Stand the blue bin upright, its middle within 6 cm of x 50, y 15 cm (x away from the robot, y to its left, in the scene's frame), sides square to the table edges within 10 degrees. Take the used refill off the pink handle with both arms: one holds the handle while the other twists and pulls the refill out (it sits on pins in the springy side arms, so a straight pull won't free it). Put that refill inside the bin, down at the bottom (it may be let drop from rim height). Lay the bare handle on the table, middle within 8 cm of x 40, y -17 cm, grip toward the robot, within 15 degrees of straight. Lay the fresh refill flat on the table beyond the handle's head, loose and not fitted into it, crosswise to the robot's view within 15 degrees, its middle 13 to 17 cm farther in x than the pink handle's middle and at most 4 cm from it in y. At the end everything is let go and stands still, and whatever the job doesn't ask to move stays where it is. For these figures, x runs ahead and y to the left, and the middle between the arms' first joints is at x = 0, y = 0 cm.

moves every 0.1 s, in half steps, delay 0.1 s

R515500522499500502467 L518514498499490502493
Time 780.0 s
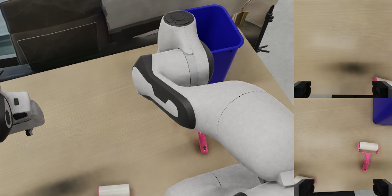C556 R512703388499600501596501528078e548621277 L404707351500600499594500534079e443620243

R531502543499500502467 L538528494499480504493
R547502565499500504482 L560544492498468506500
R558506582 L579558488497460508500
R563510590497498503507 L584566483497456508500
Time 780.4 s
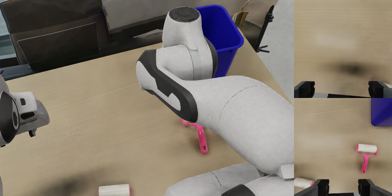C556 R515702392497600502596503527042e548619280 L408709351498600498590503542069e444620243

R565512593495498502500 L587566482499454508500
R564512595 L586566480499454508500
R562512594495498502500 L583564481499454508500
R562510594 L583564481499454510500
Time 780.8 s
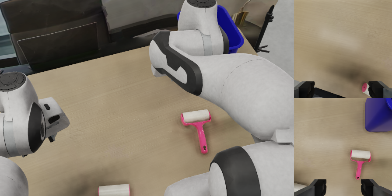C556 R524703403494600501596506527046e546616290 L421718350495600495579507561069e446620244

R562510594497498503500 L583566481499454510500
R562510594 L583568483497454508500
R560510594496498505500 L583568483497452508500
R558512593496498505500 L581568482497452508500
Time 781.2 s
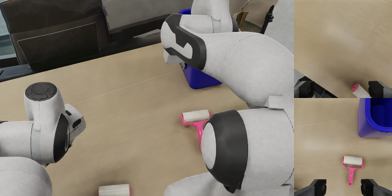C556 R532703415493600500596507527046e544614302 L433726347491599492563512577069e448620246

R556512592495498507500 L582568485497452508500
R556512592495498507500 L583568483497454508500
R556510592495498507500 L583568483497454508500
R557510590494498506500 L584568483495454507500
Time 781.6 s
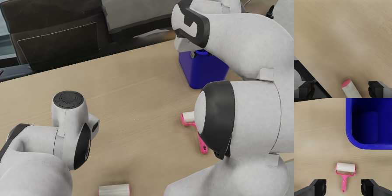C556 R541704427491600500596509527046e543614314 L444735346488599489544515589069e450618252

R558510588494498506500 L586568486495452507500
R558510588494498506500 L587566488496452505500
R558510588494498506500 L588566491496452505500
R558510588494498506500 L587564493494452504500
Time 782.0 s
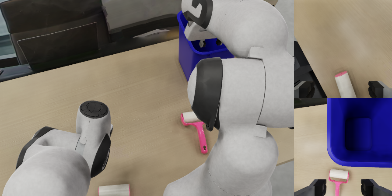C556 R549704439488599500596511526046e541615327 L456744343486598486522517596069e450616261

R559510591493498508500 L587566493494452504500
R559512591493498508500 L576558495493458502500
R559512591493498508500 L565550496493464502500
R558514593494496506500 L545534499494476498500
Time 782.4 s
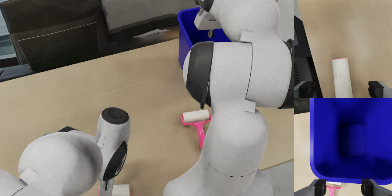C556 R557704451486599498596514526046e540619339 L467752341486597482501519598069e450615274

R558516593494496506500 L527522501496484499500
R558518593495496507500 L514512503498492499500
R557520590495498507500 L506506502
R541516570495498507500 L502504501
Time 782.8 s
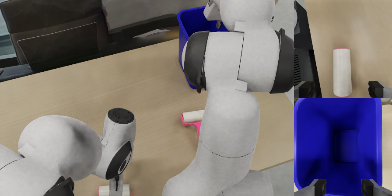C556 R565705462484599497595516525046e541625352 L471755341488597479493521598069e447615283

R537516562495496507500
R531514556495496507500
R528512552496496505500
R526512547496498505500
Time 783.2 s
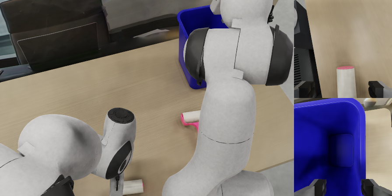C556 R571707470482598496595518525046e543632361 L472755341488597478493521598069e447615283

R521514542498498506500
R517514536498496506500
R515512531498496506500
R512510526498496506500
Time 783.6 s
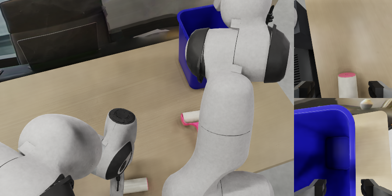C556 R574708475482598495595518525046e544637366 L472755341488597479492520598069e447615283

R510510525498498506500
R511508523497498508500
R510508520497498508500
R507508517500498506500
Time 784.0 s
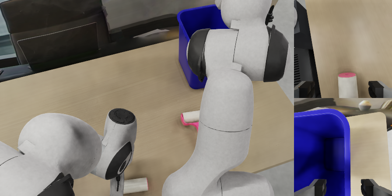C556 R576709478482598495595519525046e546640369 L472756341488597479492521598069e447615284

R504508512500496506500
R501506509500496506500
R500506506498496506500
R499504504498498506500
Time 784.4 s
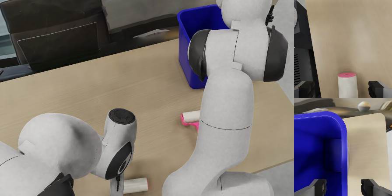C556 R576709479481598495595519525046e546641370 L472756341488597479492521598069e447615284

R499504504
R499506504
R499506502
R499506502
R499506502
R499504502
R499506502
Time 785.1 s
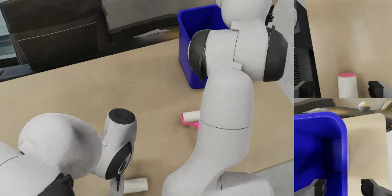C556 R576709479481598495595520525046e546642370 L472756341488597479492520598069e447615284

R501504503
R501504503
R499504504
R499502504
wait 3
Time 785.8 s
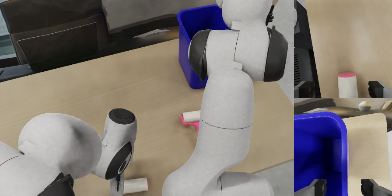C556 R576709480481598494595520525046e547642371 L472756341488597479492520598069e447615284

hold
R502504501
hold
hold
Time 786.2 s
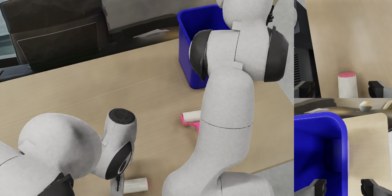C556 R576710480479598494594522525046e547643371 L472756341488597479492520598069e447615284

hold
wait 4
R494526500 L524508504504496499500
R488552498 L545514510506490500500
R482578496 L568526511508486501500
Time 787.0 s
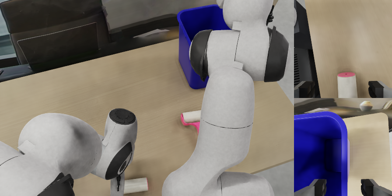C556 R576711480479598494594522526046e547643371 L472756342487597480492519598069e446615285

R480596495 L581534512507482498500
R483588494 L572554506505482493500
R486570493 L559568500501482492500
R488542492 L540564495495486490500
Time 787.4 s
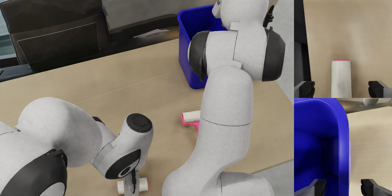C556 R574723480478597492594523526046e547646373 L481759344484598488486510599069e442617295

R492520493 L525562490492490493500
R494506494505502498500 L514556490494492494500
R494502494505502498500 L507550492495494496500
R494502494 L505544493497496497500
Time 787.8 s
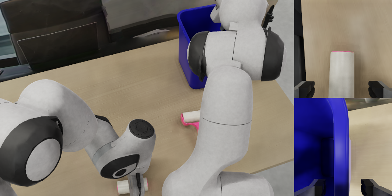C556 R573727480478597493594523525046e547646374 L484767343487598486483511598069e438622309

R494502492 L505536493
R494502492 L506528496
R494500492 L506526496
R494500492 L503526497
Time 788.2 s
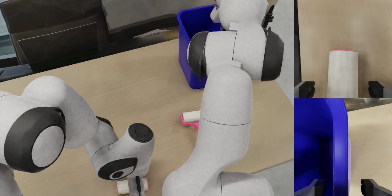C556 R573727480478597493594523525046e547646374 L484771342488598486483512598069e437624314

R493500489 L503528497
R495498490 L502528494
R496498488501500498460 L504524495
R496498488501500498460 L503518497
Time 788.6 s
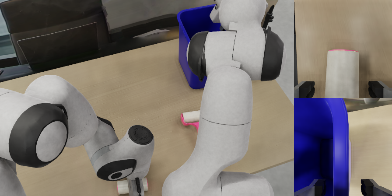C556 R573727480478597494594523526038e547646374 L484773342488598486483512598069e438626317

R496498488501500498470 L505514498
R496498488501500498492 L504510499
R496498488501500498495 L503510499
R496498488501500498495 L503510499
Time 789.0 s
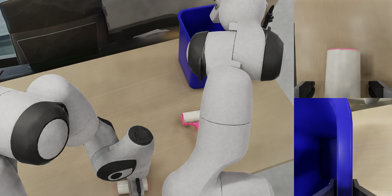C556 R573727480478597494594523526005e546646374 L484774342488598486483512598069e438626318

R498498489501500498495 L503510497
R501498492 L503510497
R505498493 L503510497
R506498496 L503510497498498499460
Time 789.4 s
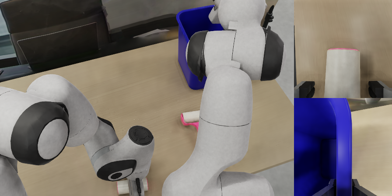C556 R572727479478597494594523526005e546645373 L484774342488598486483512598069e438626318

R505498498 L503510499498498499460
R505498498 L503510499498498499460
R505498498 L503508499498498499460
R505498498 L503508499498498499460
